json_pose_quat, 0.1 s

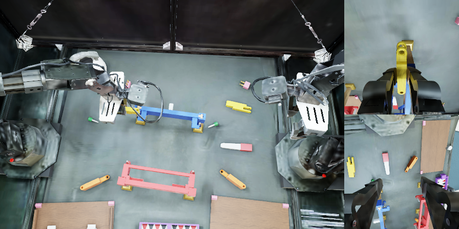R 32 -311 299, -22 6 -97, -97 11 23, 57. L 114 139 140, -2 -27 -96, 100 -9 1, 14. Camera -184 -12 924, 35 0 -94, 4 -100 1
{"right": {"position": [0.032, -0.311, 0.299], "rotation": [0.063, 0.660, -0.742, -0.097], "gripper": 0.057}, "left": {"position": [0.114, 0.139, 0.140], "rotation": [0.096, 0.732, 0.667, -0.100], "gripper": 0.014}}

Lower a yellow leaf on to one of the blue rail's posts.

{"right": {"rotation": [0.063, 0.661, -0.742, -0.097], "gripper": 0.058}, "left": {"position": [0.112, 0.143, 0.128], "rotation": [0.088, 0.732, 0.668, -0.098], "gripper": 0.000}}
